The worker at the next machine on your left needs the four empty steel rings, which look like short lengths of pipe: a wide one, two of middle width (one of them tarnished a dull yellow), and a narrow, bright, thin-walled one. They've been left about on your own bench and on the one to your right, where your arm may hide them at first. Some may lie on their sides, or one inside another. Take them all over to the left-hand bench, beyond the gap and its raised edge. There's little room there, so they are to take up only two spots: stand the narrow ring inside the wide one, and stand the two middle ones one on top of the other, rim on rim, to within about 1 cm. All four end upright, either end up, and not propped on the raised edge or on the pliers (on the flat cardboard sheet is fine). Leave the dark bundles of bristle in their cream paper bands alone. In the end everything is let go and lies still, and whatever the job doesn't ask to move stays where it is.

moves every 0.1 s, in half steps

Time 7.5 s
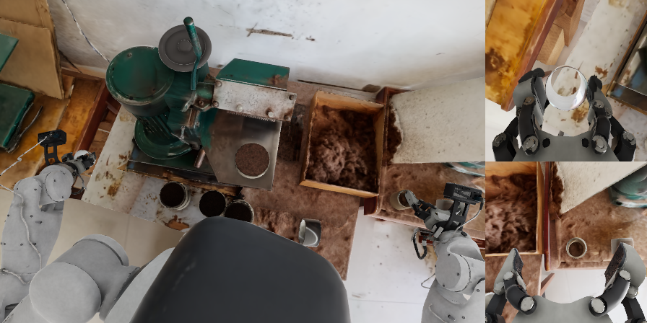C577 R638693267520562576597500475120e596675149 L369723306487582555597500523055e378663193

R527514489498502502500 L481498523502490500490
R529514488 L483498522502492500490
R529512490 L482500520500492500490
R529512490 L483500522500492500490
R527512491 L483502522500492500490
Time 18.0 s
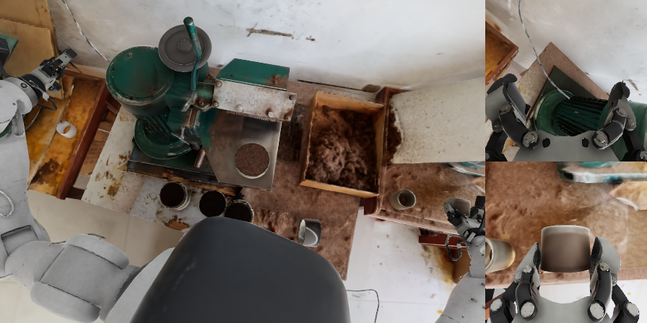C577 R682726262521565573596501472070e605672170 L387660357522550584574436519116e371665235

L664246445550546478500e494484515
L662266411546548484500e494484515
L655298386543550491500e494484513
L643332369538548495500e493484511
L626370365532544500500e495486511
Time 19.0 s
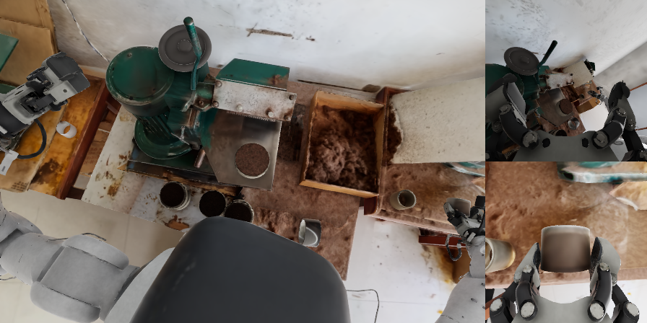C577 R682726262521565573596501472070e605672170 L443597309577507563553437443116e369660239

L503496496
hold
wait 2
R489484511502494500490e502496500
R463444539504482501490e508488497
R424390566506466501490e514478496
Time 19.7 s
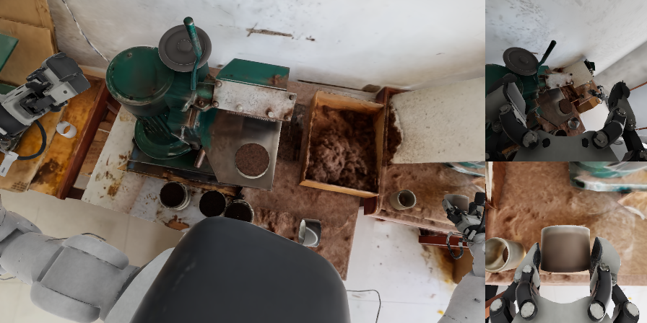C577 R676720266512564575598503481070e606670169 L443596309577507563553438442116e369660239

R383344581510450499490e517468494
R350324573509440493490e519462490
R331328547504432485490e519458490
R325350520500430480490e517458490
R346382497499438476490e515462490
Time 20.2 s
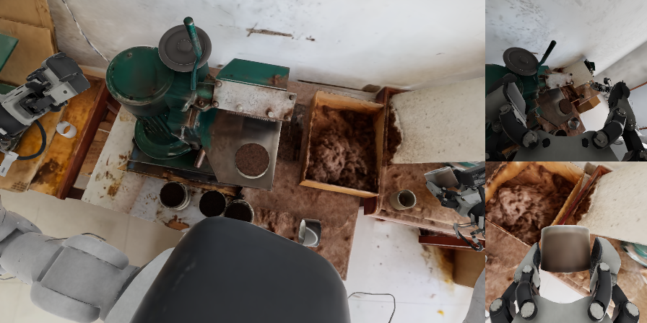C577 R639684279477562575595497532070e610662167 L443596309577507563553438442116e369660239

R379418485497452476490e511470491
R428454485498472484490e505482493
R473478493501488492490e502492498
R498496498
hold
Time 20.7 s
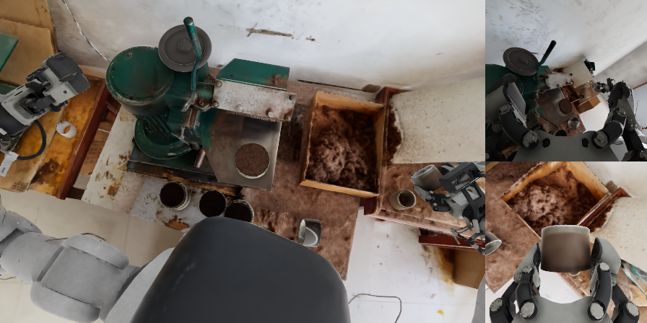C577 R622673277467566567584487553070e612658167 L443596309577507563553438442116e369660239

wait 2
R499500504500500502490e500502504
R485496522505500509490e500510512
R465490545512498517490e497522527
R442480568519494524490e493532541
R422468588524492529490e491536558
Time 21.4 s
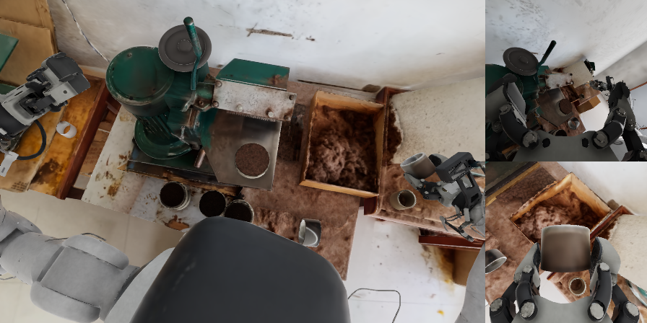C577 R614669287458555572583492555070e611662173 L443596309577507563553438442116e369660239

R401450607529488535490e489534576
R376428620533484536490e486530595
R353406627533480536490e482520611
R324382627534474534490e475504626
R301360620536470528490e471484637
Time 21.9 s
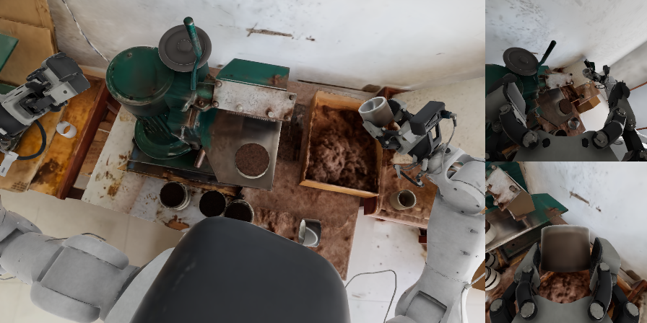C577 R578648317434516573574500567070e606666198 L443596309577507563553438442116e369660239

R277346601535468522490e463464642
R256336577532464516490e453442641
R240338547533462508490e444420636
R232348517532464500490e437402623
R232370487531466492490e431390605
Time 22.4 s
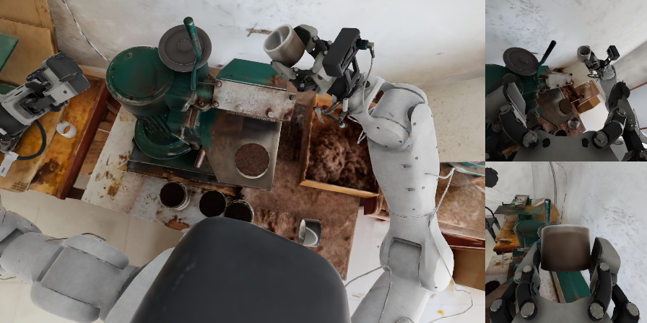C577 R516609331414490551552485584070e593650230 L443596309577507563553438442116e369660239

R240394464532470486490e422382588
R255422446532472480490e418380569
R276452435532476478490e416384551
R304476434531480476490e419392532
R337498436529482476490e424404520
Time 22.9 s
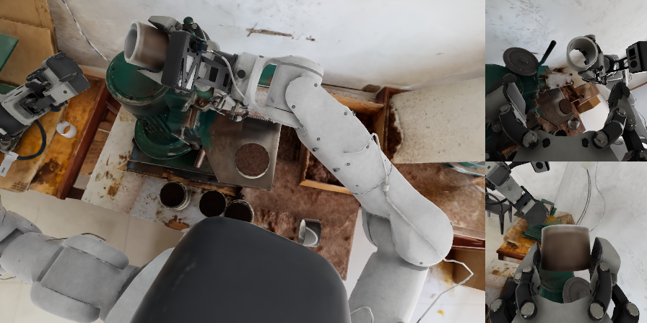C577 R460594316404494528528455585070e574623245 L443596309577507563553438442116e369660239

R368508446526486479490e433420508
R400516458522490481490e444438503
R430516469516494486490e458454499
R462510485511498491490e475474497
R485504496505500495490e490490499
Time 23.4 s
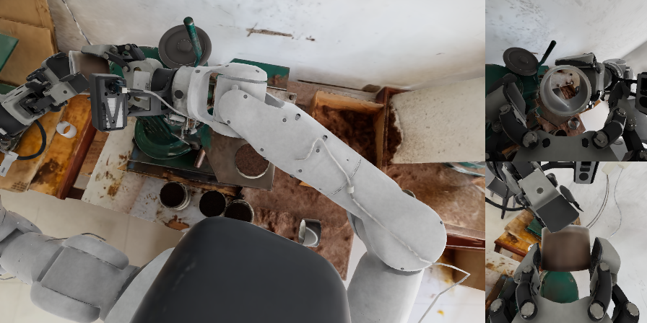C577 R440597307402502520515441579070e563610245 L443596309577507563553438442116e369660239

hold
hold
hold
hold
hold
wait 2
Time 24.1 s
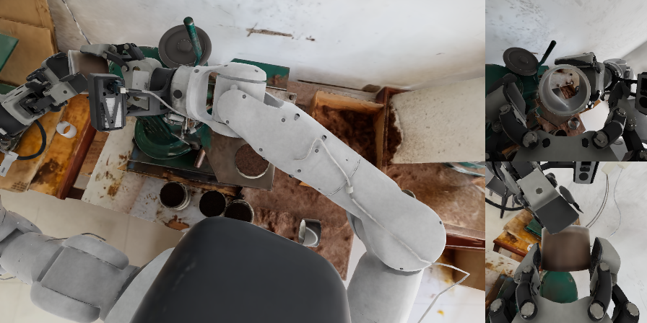C577 R440597308402502521515440579070e563610245 L443596309577507563553438442116e369660239

L500500500500500500460
L500500500500500500460
L500500500500500500460
L500500500500500500466
L500500500500500500478
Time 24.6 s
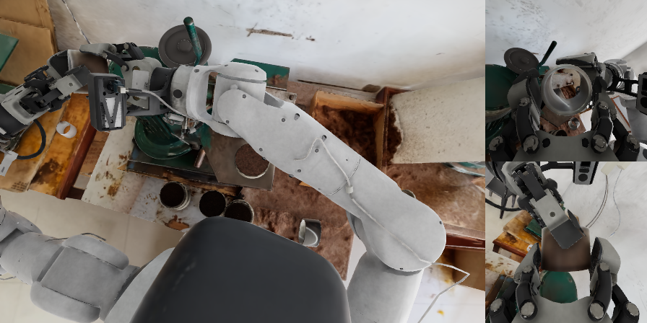C577 R440597308402502521516440579070e563610245 L443596309577507563553438442068e369660239

L502502498500502500484
L502502498500502500484
L502500498500502500484
R500500500498500500540
R500500500498500500540
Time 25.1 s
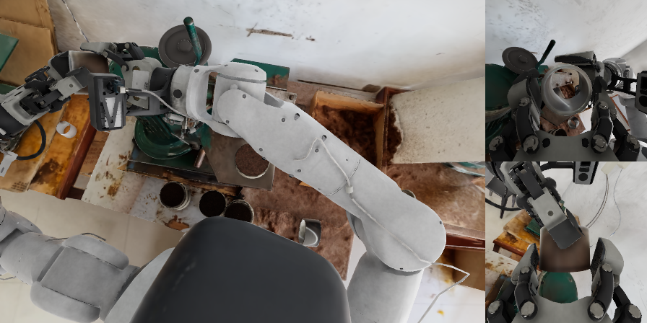C577 R440597308402502521516441579077e563610245 L443596309578507562552438442068e369660239

R500500500500500500540
R500500500500500500522
R500500498500500500509
hold
hold
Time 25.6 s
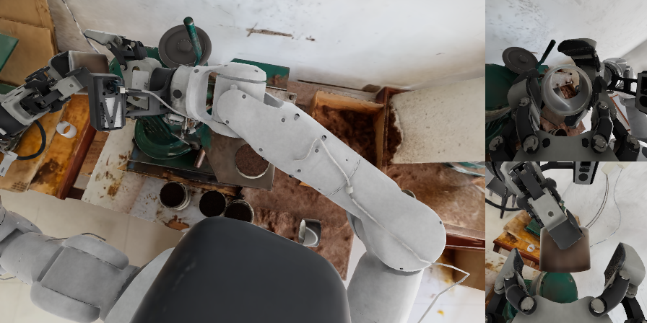C577 R440597308402502521516441579119e563610245 L443596309578507562552438442068e369660239

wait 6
L493506509498496500490e500502498
L474518535494488499490e501506492
L446542569487480496490e502510482
L416572599481470496490e502516471
L388608617476460499490e503518463
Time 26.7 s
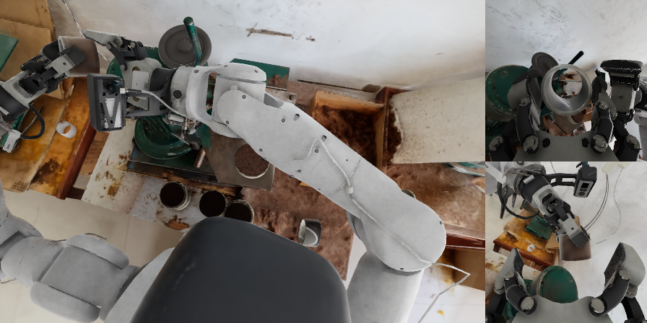C577 R440597308402502521516441579119e563610245 L430606325565512575561433458068e369662235

L362644620470454502490e505520457
L339686611463448507490e506520449
L319722585457446511490e507516443
L308752548454446520490e508514436
L299770503451448526490e508510435
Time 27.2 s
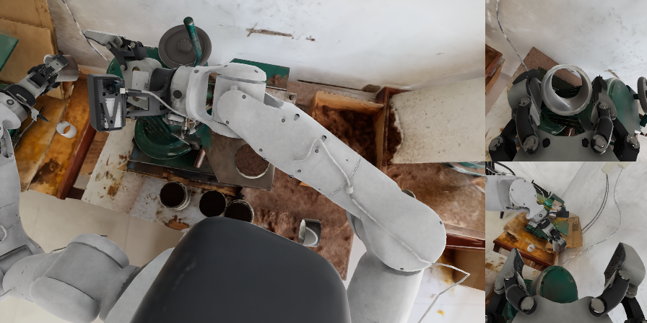C577 R440597308402502521516441579119e563610245 L385658346521545587577438513067e371666222

L303772454449454531490e510504432
L311760411448458533490e510500432
L328738378448466535490e510496438
L349704358450474533490e511492442
L372668351455478530490e510490448
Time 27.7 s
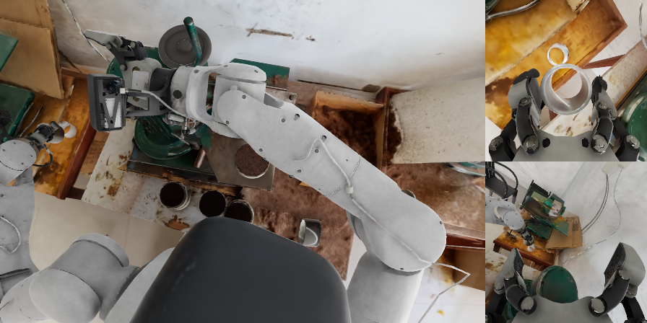C577 R440597308402502521516441579119e563610245 L341715321476576560579480557067e374666207

L398628364463484525490e509490459
L430590390470490518490e506492469
L459550433481494510490e504494483
L484520472492498503490e501498494
L495504493
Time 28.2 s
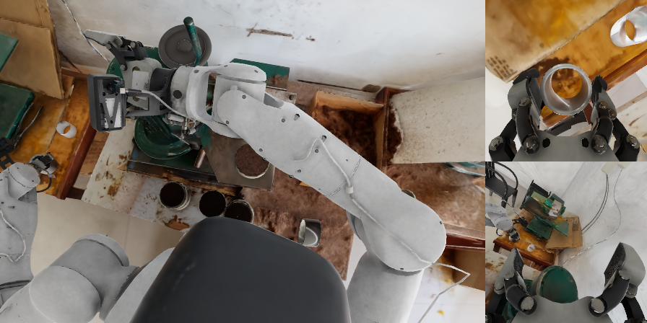C577 R440597308402502521516441579119e563610245 L328731303464582544577499564067e375665202

L498502496
hold
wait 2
R510508501502498498500e506498497
R536534498507496489500e529490488
R576574493513494476500e557480473
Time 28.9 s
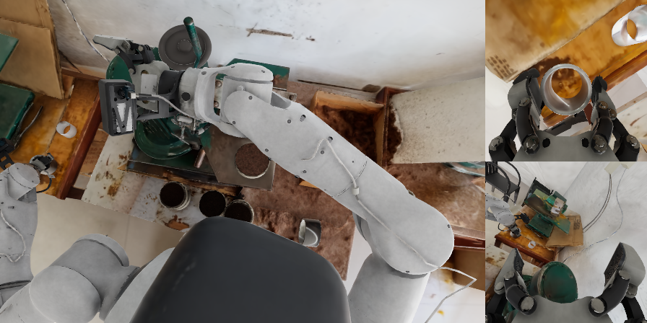C577 R445601307402507519510437577119e567609243 L328732303464582544577499564067e375665201

R617610485514492466500e581474456
R654634473505490463500e597472439
R682646455495488462500e605474422
R697648433484490466500e603478408
R692632411475492475500e596486401
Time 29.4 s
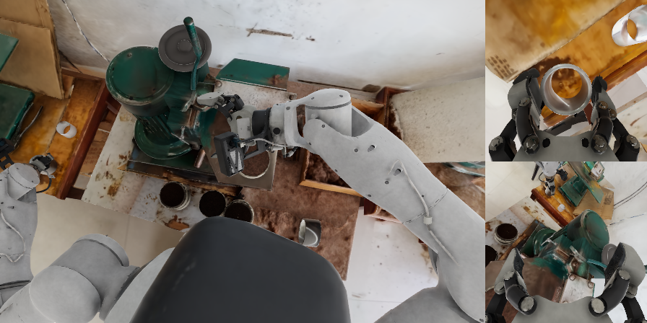C577 R486635294407535507483440578119e590603226 L328732303464582544577499564067e375665201

R668610396470494484500e582494401
R634582397469496492500e565502411
R594554410474496499500e546506430
R553530443482498502500e527504456
R521512477492500501500e510502483
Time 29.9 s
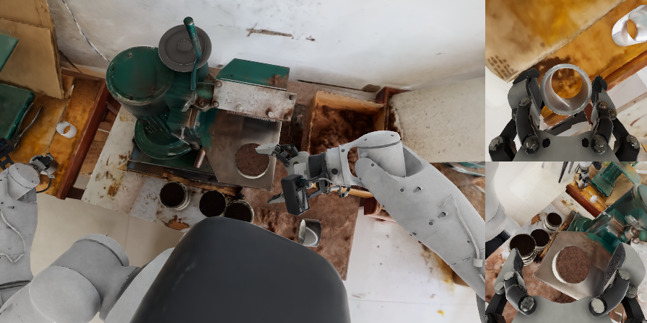C577 R511650274408539495477458588119e604604209 L328732303464582544577499564067e375665201

R505504495
hold
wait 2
R518516502498504498500e505504493
R566556510493514493500e519516475
R624610511486528486500e536534451
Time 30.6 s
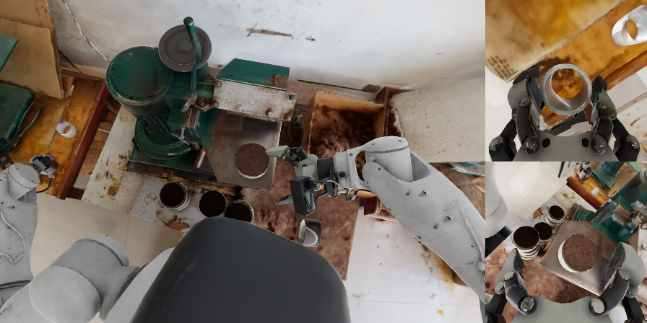C577 R520658275410543500481462590119e606606204 L328732303464582544577499564067e375665201

R670658493477540481500e547552426
R690692454469544480500e549562407
R678706409464542482500e540568400
R645702373462538487500e530570400
R603676358463530493500e519564407
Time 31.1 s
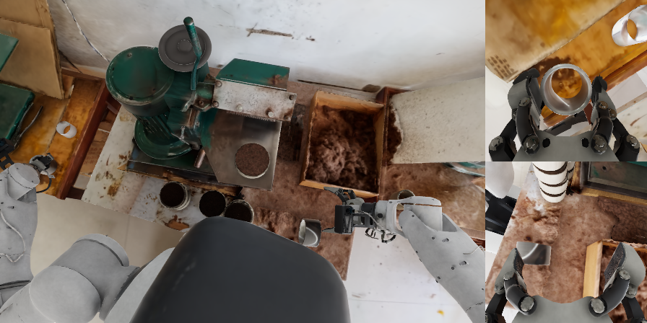C577 R560701260420559514507485599119e616620185 L328732303464582544577499564067e375665201

R558634370467522496500e507552427
R528580414480512499500e502532455
R508530465492504501500e500514482
R501506494
hold
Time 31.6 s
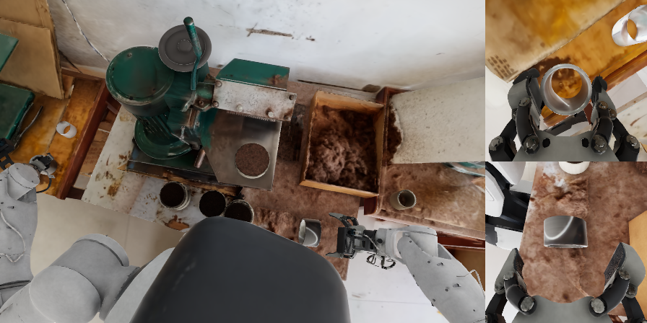C577 R567720241423562512517501599119e617627175 L328732303464582544577499564067e375665201

hold
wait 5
R490508501 L498504500
R482516500 L496508500
R476520499 L496510502
R475520497e500488534 L499512504
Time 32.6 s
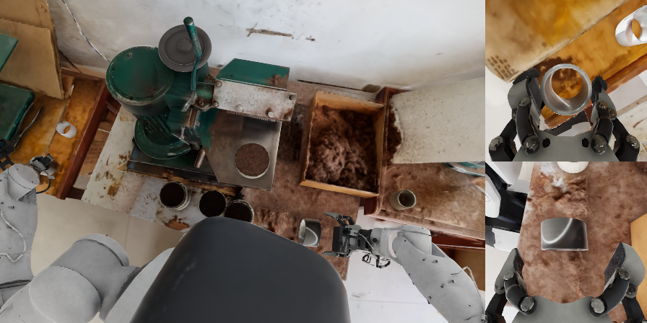C577 R565723242423562514517500598119e617628177 L327733302464582544576499565067e375665202

R475520497e499488538 L497512504
R479518493 L499508504
R483520494 L499510504
R485524496 L499512506
R486528498 L499514504
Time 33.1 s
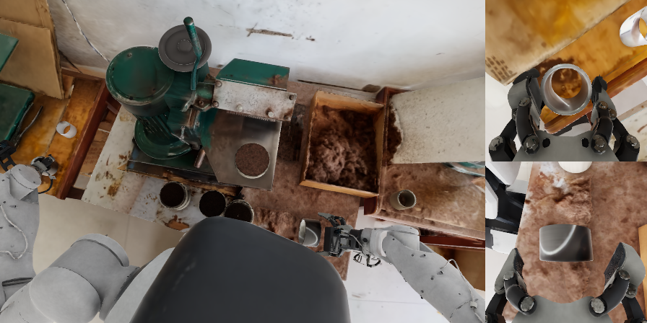C577 R560728242423562513517500599119e617627184 L326736302464582544576499565067e375666203

R488530500 L499514506
R488528500 L499516504
R490524497 L500512504
R492526497 L500512504
R494530499 L500514504
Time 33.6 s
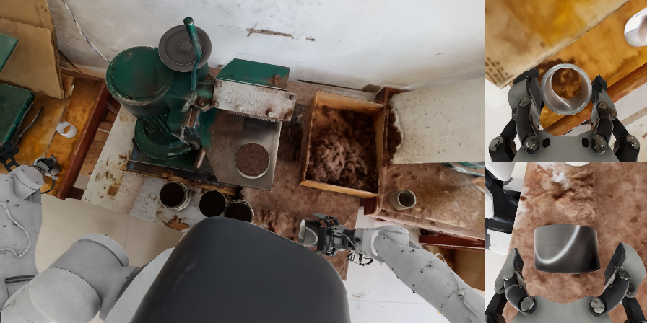C577 R558735242423562513517500599119e616630189 L325739303464582544576499565067e375667204

R494524499 L500514504
R496518499 L500510504
R498516500 L502508504
R500510500500500500460 L502504504500502500529
R500502500500500500460 L502502504500502500529
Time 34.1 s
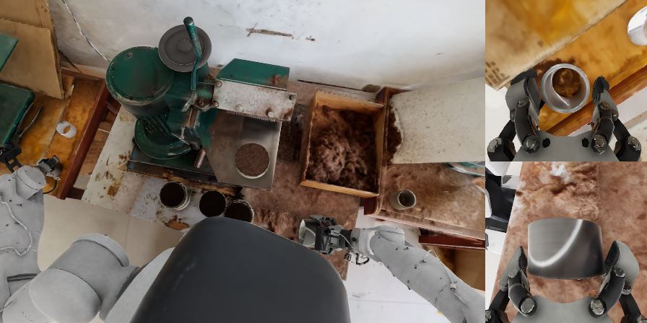C577 R558739241423562513517501599105e616632192 L325742303464583544577499564081e376668205

R498500502500500500471 L500500502500500500523
R500500500500500500476 L500500502500500500506
R500500500500500500477
R500500500500500500477
hold
R500488500 L500488502
R500476500 L500476500
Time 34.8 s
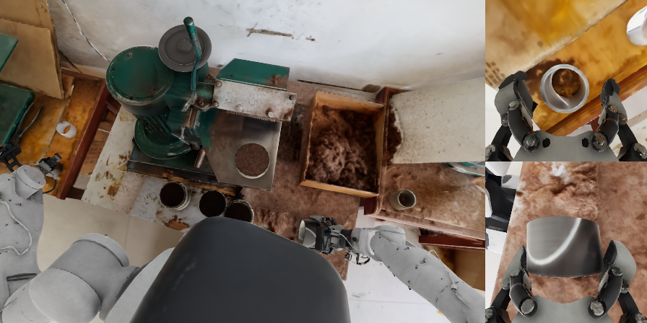C577 R558738242423562513517501599102e616631192 L325740303464583544577499564095e375667204

R498480500 L500480502
R498480500 L504480498500500502525
R498476498 L505476491500500500525
R498470500 L507470489500500500516
R498478500 L503480492
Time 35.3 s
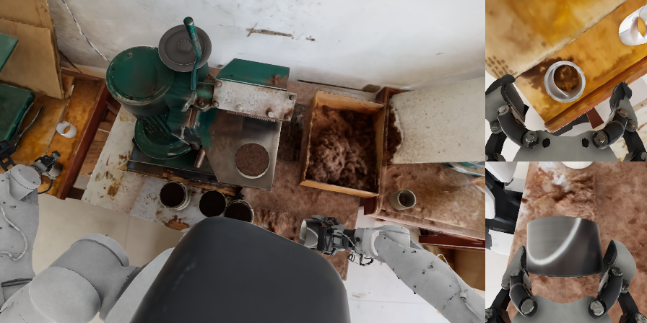C577 R558733242423562513517501599102e617629188 L326735302464583543577500564120e375665202

R498478500 L507482491
R498476498 L508480485
R498472500 L510476483
R498474500 L508476485
R498484500 L505486491
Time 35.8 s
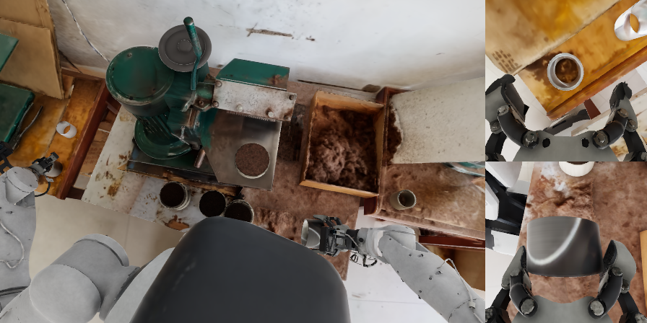C577 R558727242423562513517500599102e617627184 L328730299464582544577500564120e375663198

R496492500 L501494496
R498498498
hold
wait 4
L510490515504502498500e500502502
L536460560515508494500e496504515
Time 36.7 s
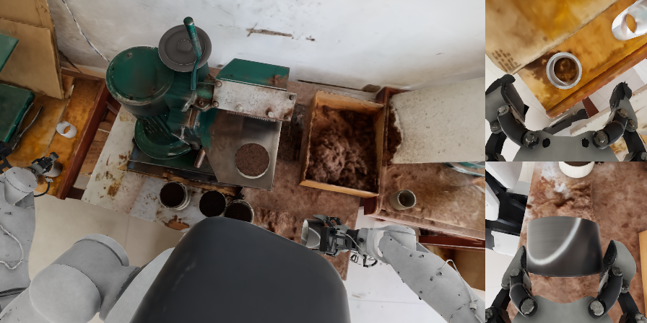C577 R558726242423562513517500599102e617626183 L330728301466582545577497564120e375663199

L571410618531518488500e490506530
L611354665546530482500e484506546
L648300683558538479500e481506559
L683250675564546478500e480502569
L617334600539530489500e488500546
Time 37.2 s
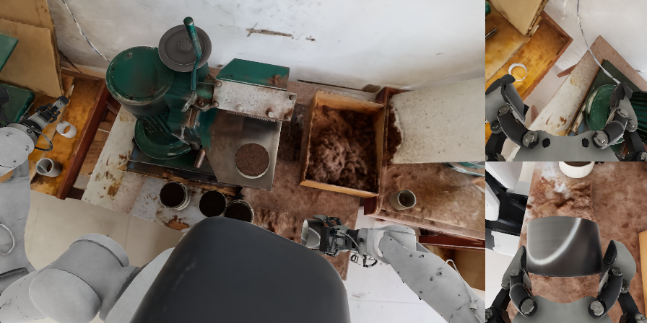C577 R558726242423562513517500599102e617626183 L363686338497559581587462531120e372664210

L632314574543536489500e488498548
L695246558556552481500e486494562
L644298538543538491500e488494550
L645306498541538493500e490490550
L696262457551556490500e489484560
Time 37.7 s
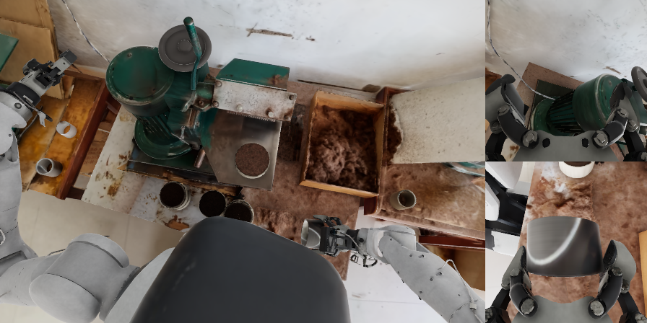C577 R558726242423562513517500599102e617626183 L403636346536523590583448481120e369663222

L644318460540540497500e492486545
L627348434536536499500e493484541
L660328391542550499500e492478549
L675322355547556504500e493472553
L634374362537544505500e495474543
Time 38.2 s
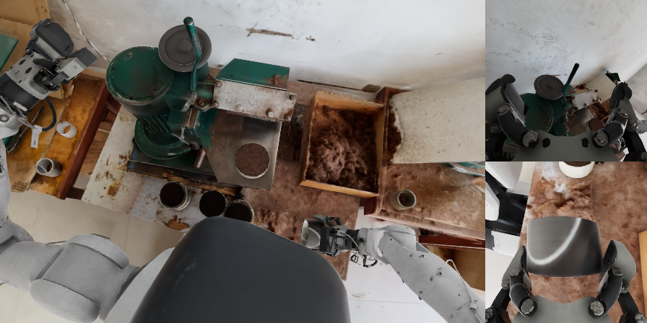C577 R558726242423562513517500599102e617626183 L442594321571494570563462433120e367658234

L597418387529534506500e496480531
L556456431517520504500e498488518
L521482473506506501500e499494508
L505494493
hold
